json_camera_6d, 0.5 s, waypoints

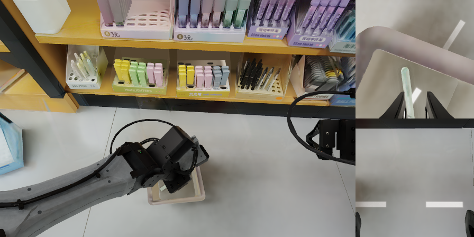R 312 41 409, 2 5 100, 100 4 -2, 98. L 14 154 608, 38 29 88, 50 73 -46, 20. Camera 678, 0 -53 -85
{"right": {"position": [0.312, 0.041, 0.409], "rotation": [0.041, -0.998, 0.047, 0.999, 0.040, -0.018], "gripper": 0.098}, "left": {"position": [0.014, 0.154, 0.608], "rotation": [0.776, -0.617, -0.134, 0.503, 0.733, -0.458], "gripper": 0.020}}

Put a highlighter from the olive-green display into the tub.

{"right": {"position": [0.312, 0.041, 0.409], "rotation": [0.041, -0.998, 0.047, 0.999, 0.040, -0.018], "gripper": 0.098}, "left": {"position": [0.007, 0.114, 0.557], "rotation": [0.720, -0.667, -0.192, 0.542, 0.713, -0.445], "gripper": 0.028}}
